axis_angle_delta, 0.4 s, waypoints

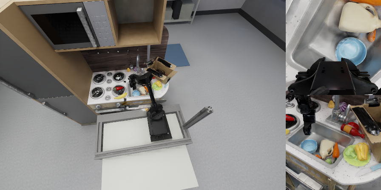R 320 149 83, 1 3 -100, -84 -54 -2, 29. Camera -272 124 926, 51 -6 -86, -14 -99 -1

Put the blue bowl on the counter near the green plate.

position: -0.4 -0.4 -5.8; rotation: -0.85 0.28 -0.45 0.7; gripper: 2.8
